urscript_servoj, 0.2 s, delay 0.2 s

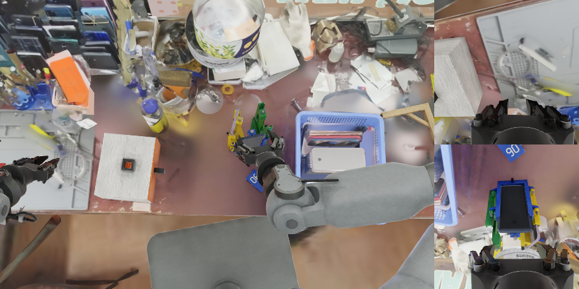R joints 20 37 -86 133 -70 -11 -74, 444 -133 193, 70 2 -71, -2 100 0, 76. L joints -4 -8 62 -96 104 -30 -9, 489 405 130, 46 -23 -86, 37 93 -5, 33. Camera 177 11 1228, 24 -4 -97, -18 -98 0
servoj([0.3512, 0.6372, -1.5000, 2.3127, -1.2281, -0.1901, -1.2961]) # right
rq_move(38) # right
servoj([-0.0690, -0.1340, 1.0873, -1.6761, 1.8154, -0.5266, -0.1517]) # left
rq_move(162) # left

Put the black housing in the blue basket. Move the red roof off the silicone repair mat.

servoj([0.3754, 0.6446, -1.5232, 2.3130, -1.2224, -0.1991, -1.2919]) # right
rq_move(37) # right
servoj([-0.0563, -0.0953, 1.0825, -1.6370, 1.6700, -0.5307, -0.0259]) # left
rq_move(165) # left
